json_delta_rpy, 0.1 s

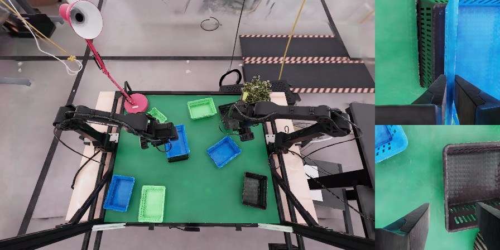R 100 -245 115, 24 9 -97, 95 20 25, 37. L -3 132 135, 6 -25 -97, 19 -95 26, 5. Camera -252 8 922, 40 2 -92, 1 -100 -1

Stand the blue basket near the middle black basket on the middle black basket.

{"right": {"position": {"x": -0.9, "y": 0.6, "z": 0.6}, "rotation": {"roll": 0.6, "pitch": 0.4, "yaw": -0.7}, "grip": 0.46}, "left": {"grip": 0.00}}
